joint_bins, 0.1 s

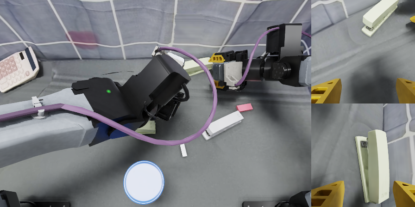R joints 4 105 52 -3 -47 -96, 381 -167 59, 34 76 -56, 77 12 63, 50. L joints -56 97 64 -19 -21 -21, 287 -14 115, 61 -28 -74, -46 -89 -4, 57. Camera 53 2 554, 41 0 -91, 0 -100 0

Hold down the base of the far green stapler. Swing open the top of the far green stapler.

128 128 128 128 128 128 138 144 139 131 136 155 150 159
